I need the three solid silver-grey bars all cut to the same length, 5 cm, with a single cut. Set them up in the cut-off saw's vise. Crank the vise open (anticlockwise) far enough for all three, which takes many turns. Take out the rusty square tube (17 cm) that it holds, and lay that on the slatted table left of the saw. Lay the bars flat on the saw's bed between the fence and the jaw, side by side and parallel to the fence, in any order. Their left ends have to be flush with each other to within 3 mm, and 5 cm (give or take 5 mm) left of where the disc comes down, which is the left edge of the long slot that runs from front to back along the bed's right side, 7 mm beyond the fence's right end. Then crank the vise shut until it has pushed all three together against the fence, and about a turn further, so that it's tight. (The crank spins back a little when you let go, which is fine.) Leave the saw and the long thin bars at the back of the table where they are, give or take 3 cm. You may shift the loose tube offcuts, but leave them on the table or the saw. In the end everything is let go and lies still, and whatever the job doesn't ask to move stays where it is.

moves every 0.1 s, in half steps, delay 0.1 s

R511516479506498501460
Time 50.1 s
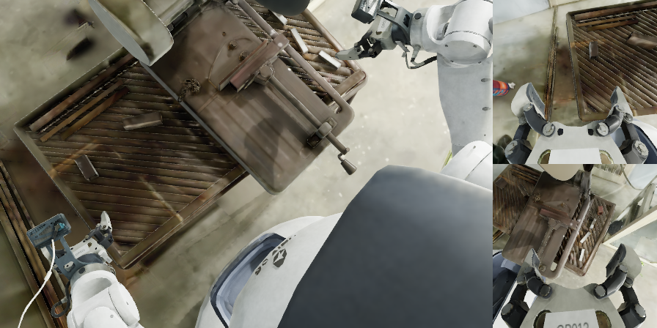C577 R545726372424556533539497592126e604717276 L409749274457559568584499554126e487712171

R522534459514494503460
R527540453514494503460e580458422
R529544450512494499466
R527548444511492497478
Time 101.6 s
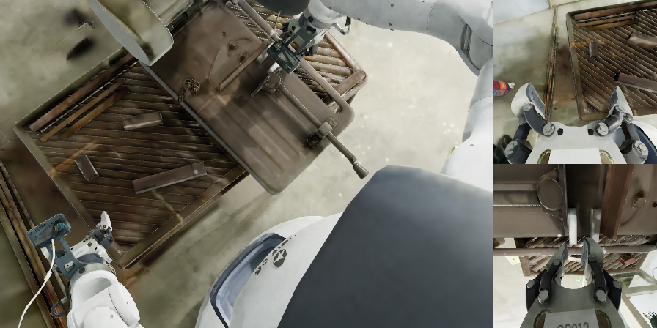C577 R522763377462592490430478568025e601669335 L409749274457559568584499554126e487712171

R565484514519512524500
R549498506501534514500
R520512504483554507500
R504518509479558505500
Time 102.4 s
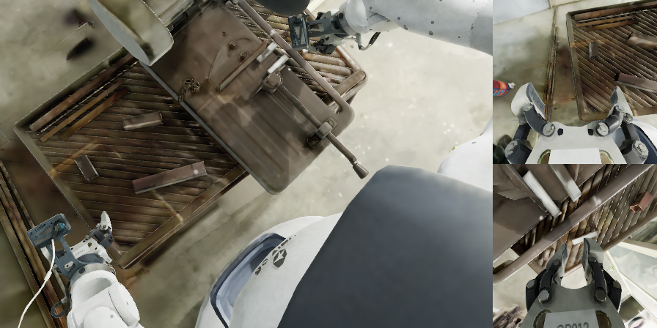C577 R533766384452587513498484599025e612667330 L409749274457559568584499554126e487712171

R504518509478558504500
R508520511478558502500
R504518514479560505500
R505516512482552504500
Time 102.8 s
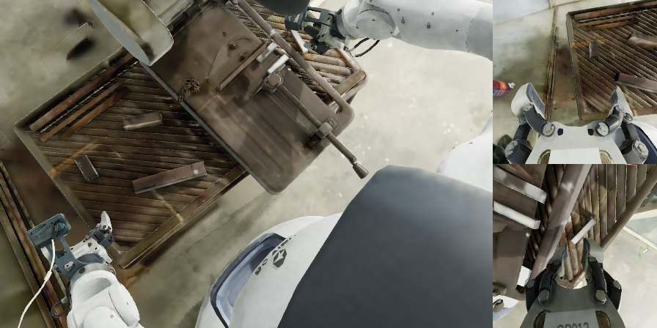C577 R534769386455587519537499593025e612668330 L409749274457559568584499554126e487712171

R505514507485544503500
R503508504492524502500
hold
hold
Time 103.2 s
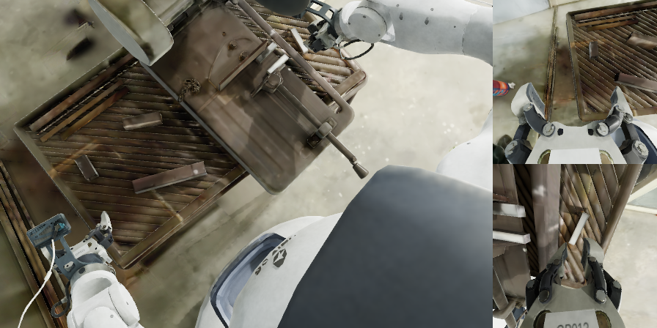C577 R535772387458588522559508580025e611670330 L409749274457559568584499554126e487712171

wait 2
R500514500500500500507
R500528500500500500507
R504534497
R504534497
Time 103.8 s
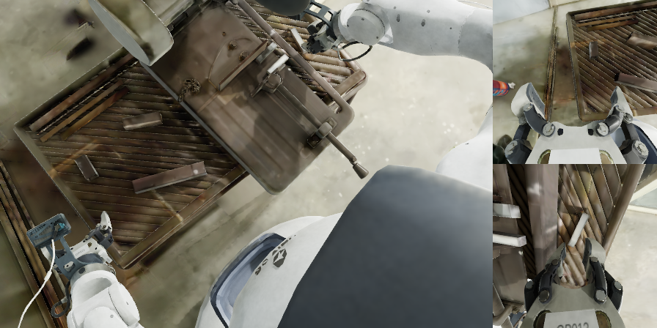C577 R535775387458588522559508580031e610671330 L409749274457559568584499554126e487712171

R504526497
R502520496
R506512501502502496500
R512510499504506493500
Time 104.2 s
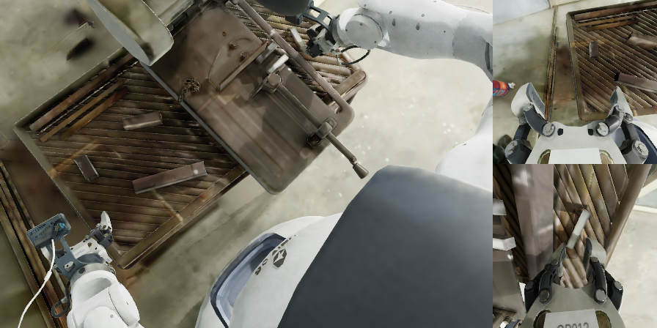C577 R535778387458588522559508580032e608673330 L409749274457559568584499554126e487712171

R500500500500500500500
R500500500500500500500
R497502505
R492500498
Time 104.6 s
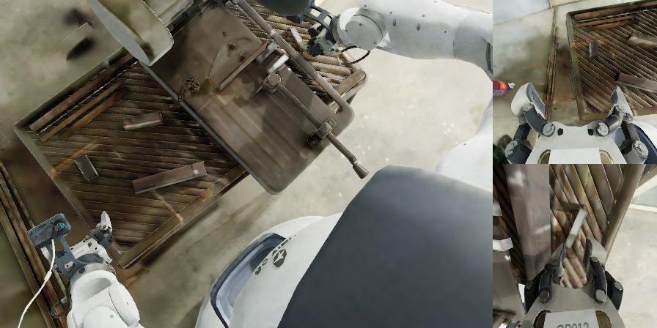C577 R536778388459588524561506579033e608673330 L409749274457559568584499554126e487712171

R494500494
R497500496
hold
hold
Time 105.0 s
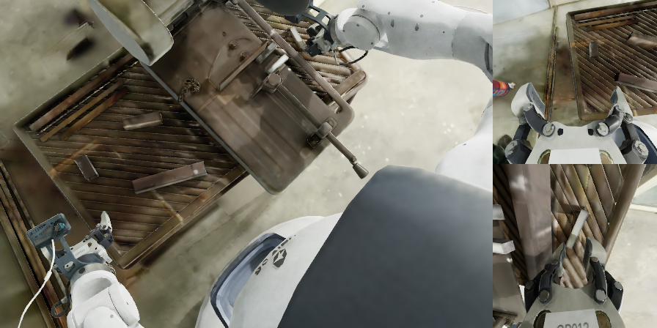C577 R535778388460588525561506579033e608673331 L409749274457559568584499554126e487712171

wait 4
R498500495
R496498491497498501500
R497502494
R500506500
R502508501
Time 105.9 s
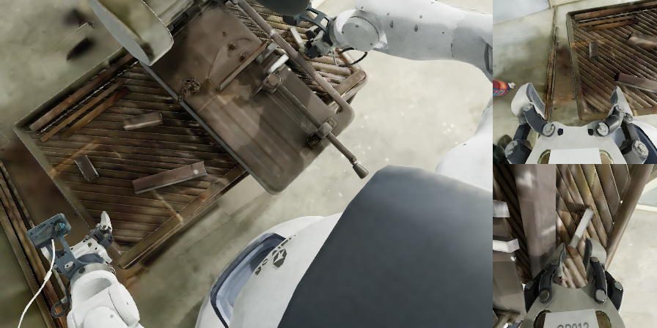C577 R534779387459588523560507579033e608673331 L409749274457559568584499554126e487712171

R504510502
R505506503501502498500
R508504502
R514502503505506496500
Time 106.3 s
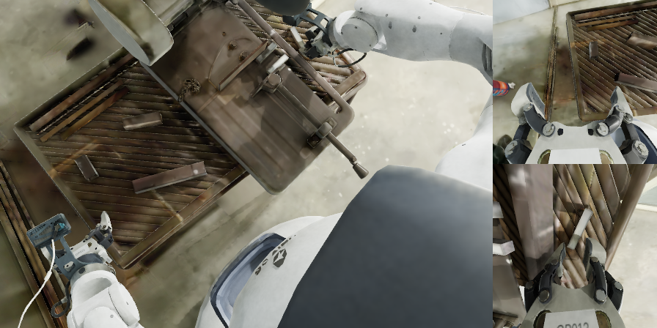C577 R534780387460588524561507579033e608673331 L409749274457559568584499554126e487712171

R521502507508510493500
R519502503507508495500
R515504501505506496500
R511502501502504496500
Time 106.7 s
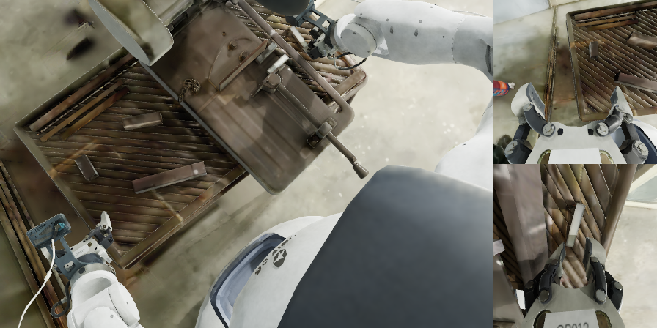C577 R537780388464588530566501575033e609673330 L409749274457559568584499554126e487712171

R504502500
hold
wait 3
R502500501500508500500
R500500500499514502500
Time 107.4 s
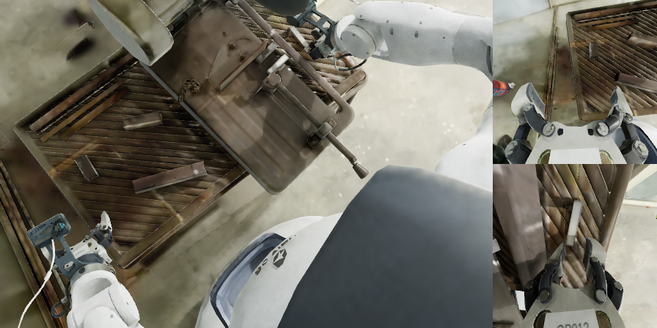C577 R539780389467589532569499573033e609673330 L409749274457559568584499554126e487712171

R495498497498516504500
R495498497499516502500
R495500497499508502500
R495500497
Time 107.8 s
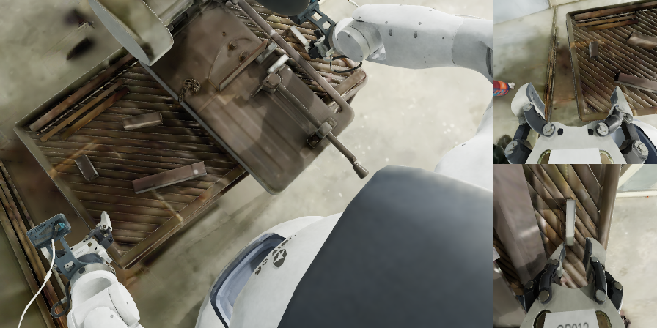C577 R538780388469589534575501566033e609673330 L409749274457559568584499554126e487712171

hold
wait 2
R495498502
R494498503
R496498503
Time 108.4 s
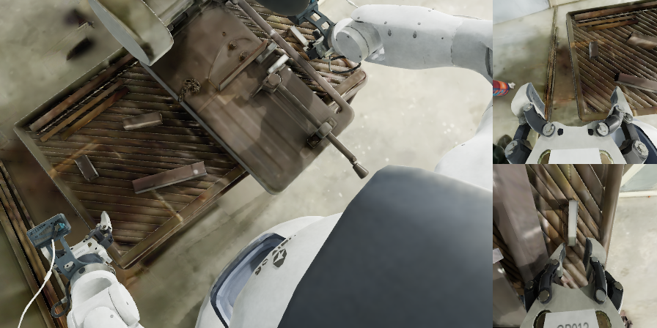C577 R538780388469589534575501566033e609673330 L409749274457559568584499554126e487712171

R500498504
hold
hold
hold
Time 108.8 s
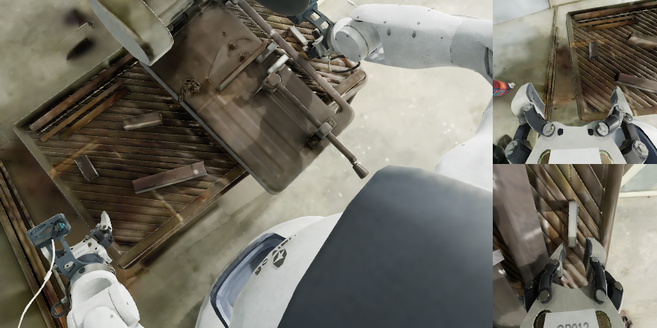C577 R538780388469589534575501566033e609674330 L409749274457559568584499554126e487712171

hold
R500500500500500500468
R500500500500500500468
R500500500500500500482
R500500500500500500488
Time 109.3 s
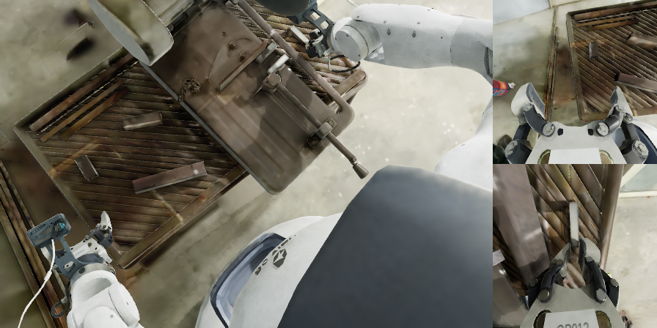C577 R537780388469589534575501566013e609673330 L409749274457559568584499554126e487712171

R500500500500500500488
R500500500500500500488
R500470500
R500442500
R495428504
R495432502
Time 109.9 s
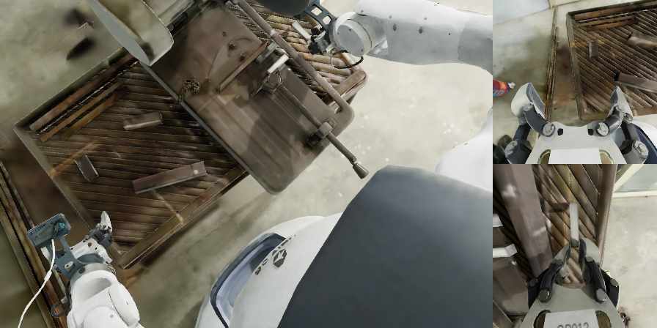C577 R538773388469589534575501566013e611670329 L409749274457559568584499554126e487712171

R497460501
R496484503
hold
hold
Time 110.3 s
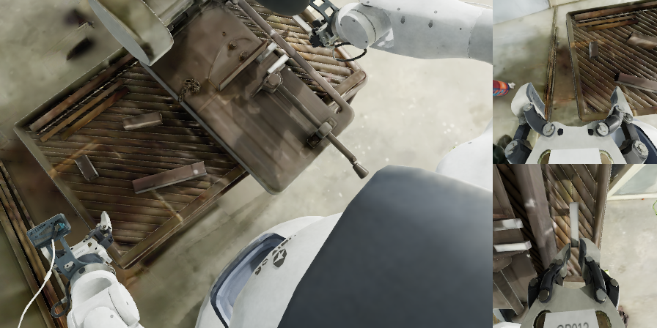C577 R538767389469589534575501566013e614667328 L409749274457559568584499554126e487712171

hold
R500494491507482499490
R503488486513464500490
R509486480516452499490
R510484476517444498490
R510484473517444498490
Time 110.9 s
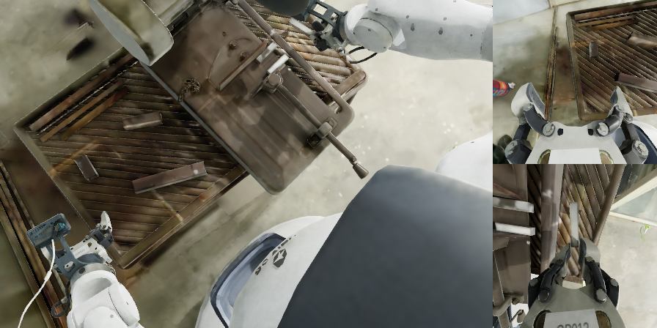C577 R538763386457585532548491587013e618664326 L409749274457559568584499554126e487712171

R511482474519444499490
R511484474519442499490
R511484474519442499490
R503488486518444500490
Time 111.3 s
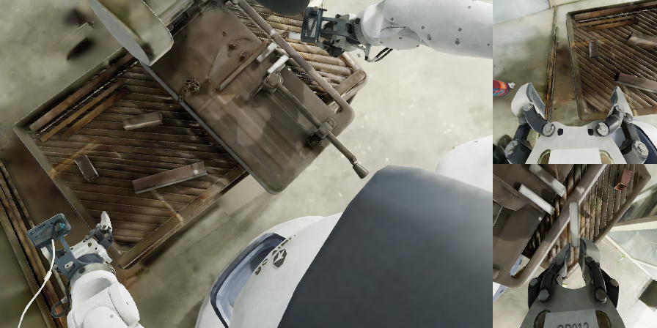C577 R538758381445581522505477597013e621661324 L409749274457559568584499554126e487712171

R498490499518444500490
R478492516521444500490
R461490527521446500490
R453488529520444501490
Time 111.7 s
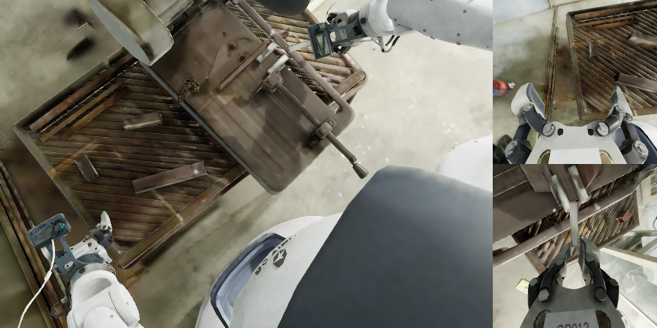C577 R535757381440579510468465588013e619662325 L409749274457559568584499554126e487712171

R454488532520444501490
R453498516510458498490
R449506498499472493490
R454514480492486489490e456530515
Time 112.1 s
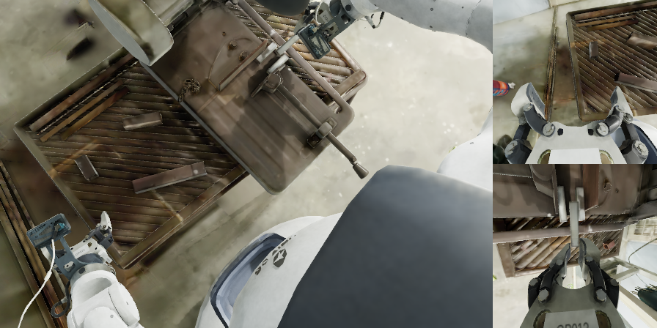C577 R525756383440580495439458567013e610668331 L409749274457559568584499554126e487712171

R459516474489496487490e465526511
R478510482492500494490
R491502495
hold
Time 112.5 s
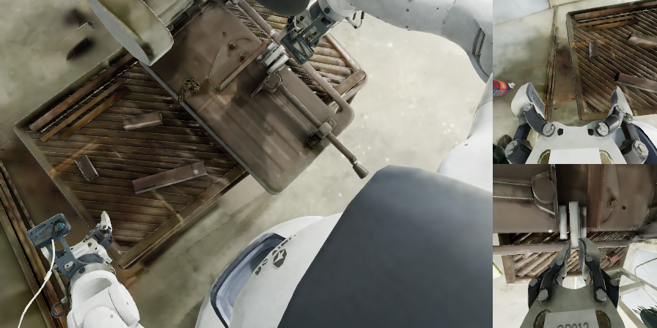C577 R518759379446583488433466566013e603672333 L409749274457559568584499554126e487712171

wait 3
R500508500493500492490
R498518499485500485490
R493516501488500489490
R495512504493502492490
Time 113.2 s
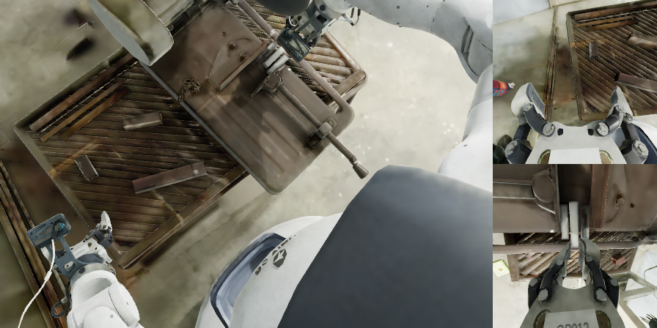C577 R518761379451585483431474568013e599674335 L409749274457559568584499554126e487712171

R499512502495502493490
R497514501495500493490e471490512
R500508500e478488511
R503502504
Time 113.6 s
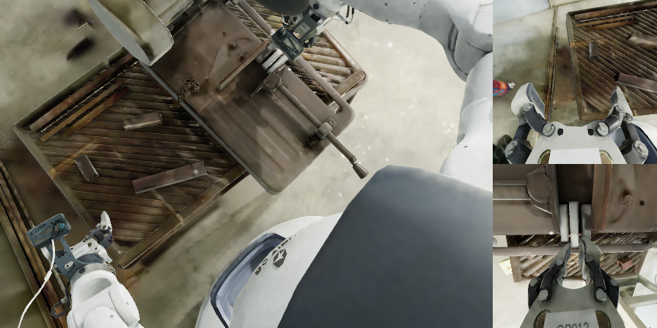C577 R518764379455587479431481570013e594674336 L409749274457559568584499554126e487712171

hold
hold
hold
hold
R500500500499500502514
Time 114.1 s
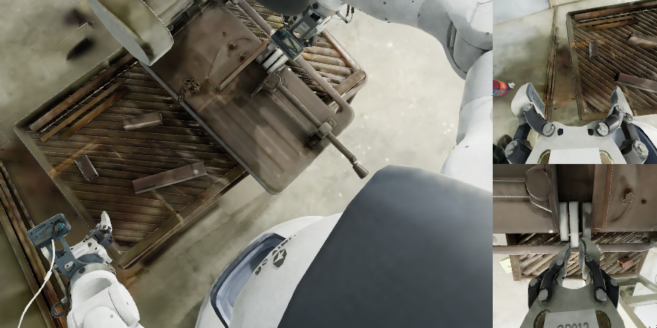C577 R518764379456587479431481570013e593673337 L409749274457559568584499554126e487712171

R500500500499500502514
R502500501501500498511
hold
R497500496
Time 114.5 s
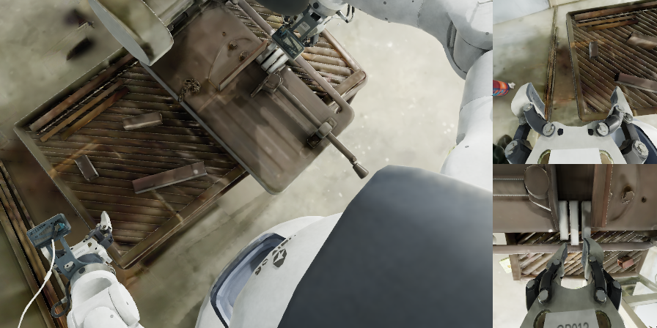C577 R518764379456587480431481570025e593673337 L409749274457559568584499554126e487712171

hold
hold
R515494515503498504500
R531490528507498508500
R564486516511500513500
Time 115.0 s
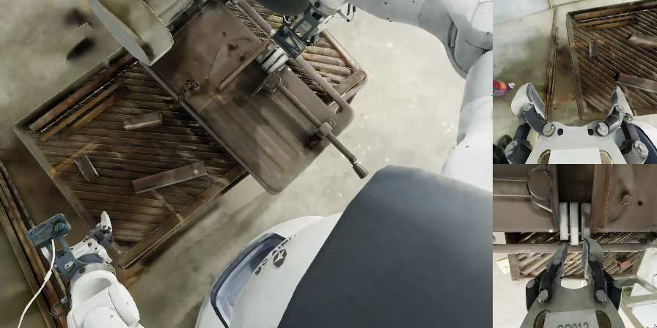C577 R519763380453586480430478568025e595672336 L409749274457559568584499554126e487712171

R583480492514500516500
R592490451511508522500
R585500421508514527500
R584518393503516524500
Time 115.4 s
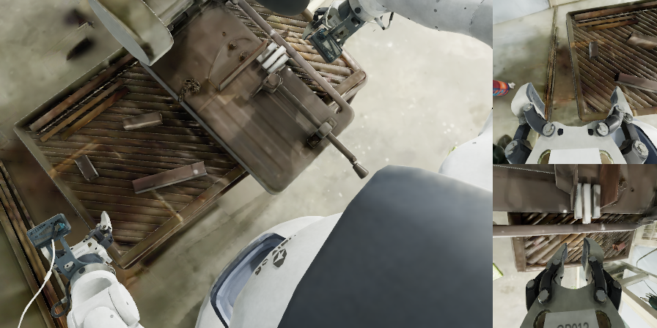C577 R536758376436577493441458569025e615664328 L409749274457559568584499554126e487712171

R576526382499520524500
R575530377499522524500
R578530378499522524500
R576530377496522525500
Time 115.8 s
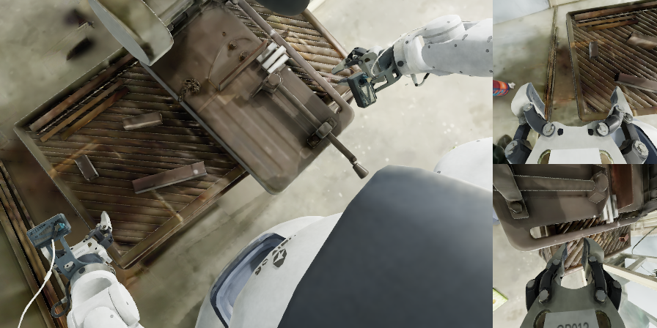C577 R548761358423563505461446574025e627655319 L409749274457559568584499554126e487712171

R578530378496522525500
R578530378497522523500
R578532378497522523500
R574534381497520523500
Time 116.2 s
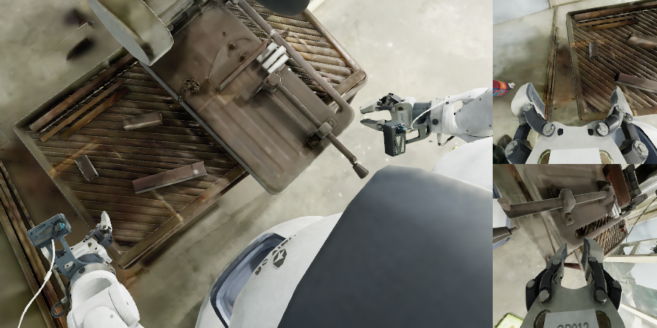C577 R563764333412541522491439579025e626659318 L409749274457559568584499554126e487712171

R574540381497520523500
R550558397499516520500
R532576406501512516500e485634447
R513574423501506512500e510604422
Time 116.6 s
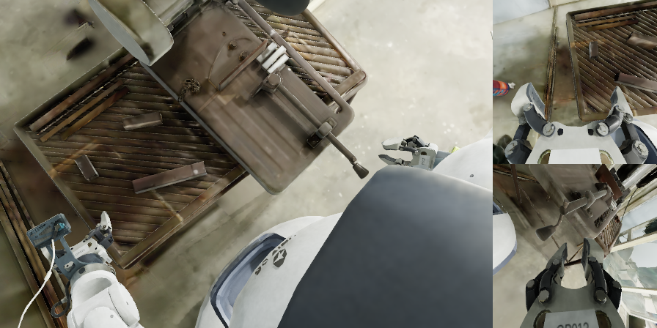C577 R572771317410528533510439578025e621676319 L409749274457559568584499554126e487712171

R514566453502510508500
R512536482503506504500
R507512495
R505502503
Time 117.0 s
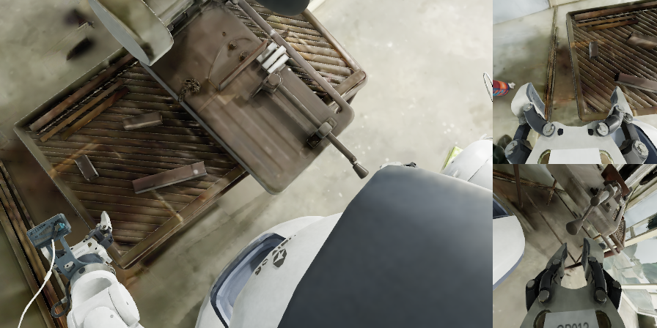C577 R573781309410522537517439577025e622691307 L409749274457559568584499554126e487712171

hold
hold
R484518514498500499534
R465534527500500500534
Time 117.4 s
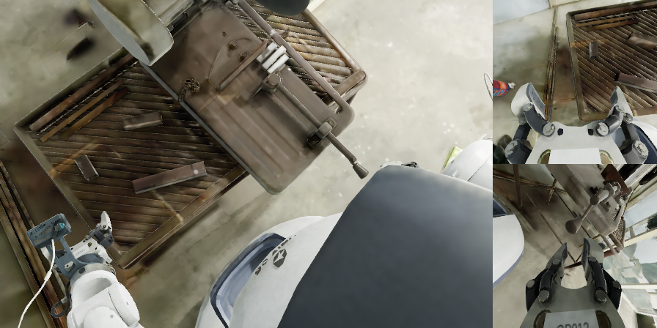C577 R573781309410523537516439578032e622692306 L409749274457559568584499554126e487712171

R458544512502500501521
R462554487501500498505e488544459
R458542464e494536456
R458526464
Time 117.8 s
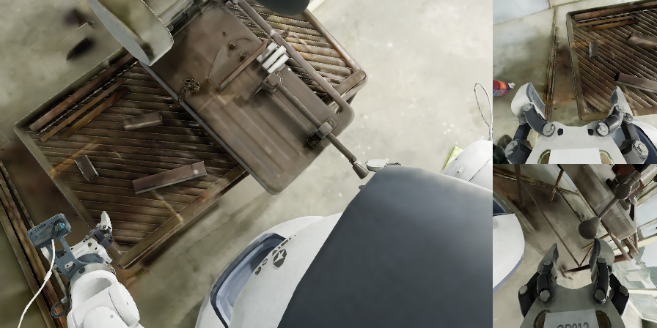C577 R565791309409523536515439578059e619698302 L409749274457559568584499554126e487712171

R448500448
R440480439
R438450433e555472452
R450430444498506504500
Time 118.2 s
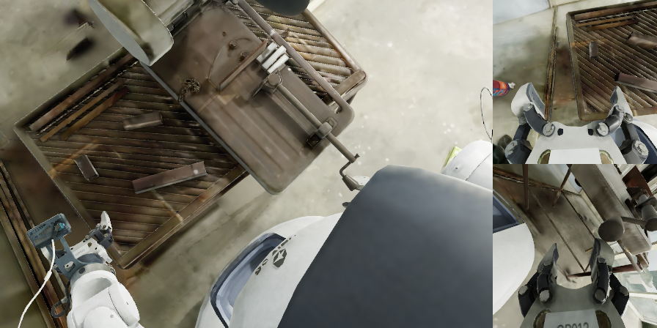C577 R553790297409523534514438578059e621699297 L409749274457559568584499554126e487712171

R467402460499508502500
R480388469500506500500
R505384496
R523384517
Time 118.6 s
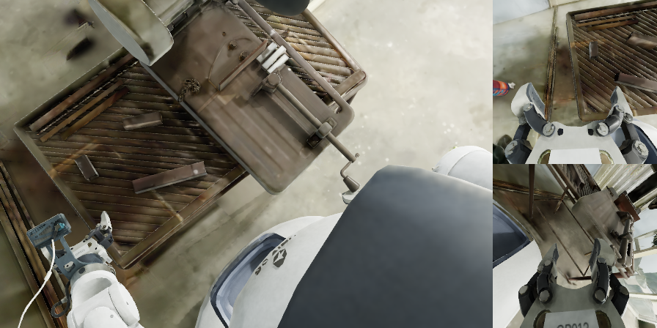C577 R548768287410523536515439578059e634684291 L409749274457559568584499554126e487712171

R552422550
R573454575
R581520591e508472502
R580570592e508520455
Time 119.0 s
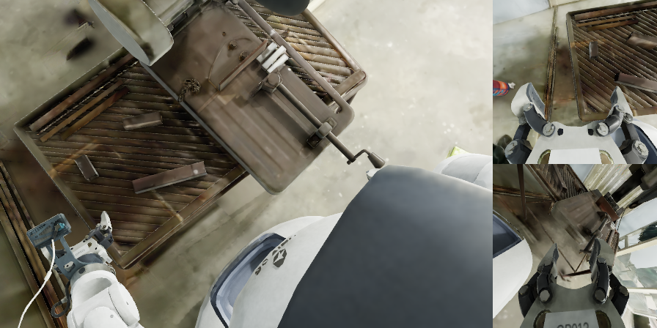C577 R560759300409522535516440579059e638674293 L409749274457559568584499554126e487712171

R566614585504504497500
R539638568505504498500
R491628522
R459612492
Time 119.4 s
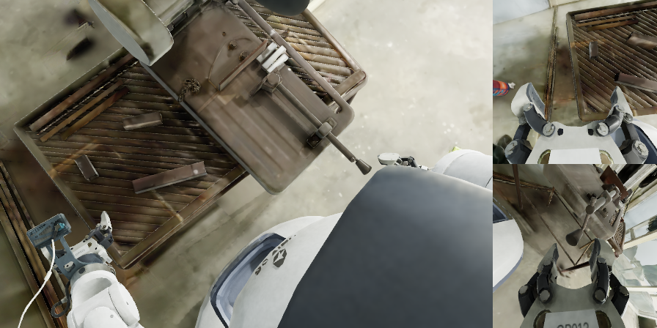C577 R569784311410523537516439577059e635687282 L409749274457559568584499554126e487712171

R427558450
R412514426
R411446408
R419400405e546440481
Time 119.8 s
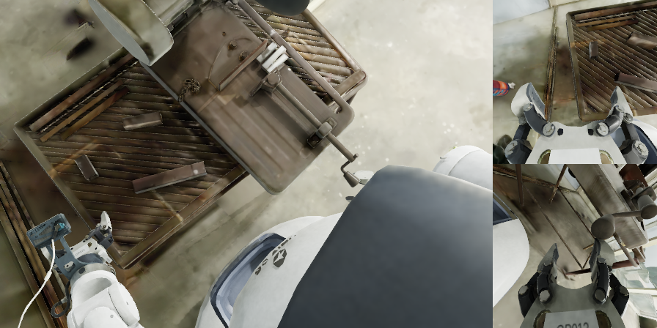C577 R556790301411524538516437576059e630696276 L409749274457559568584499554126e487712171

R453366430495498504500e558410497
R485352465
R525378509
R547402539e529400552
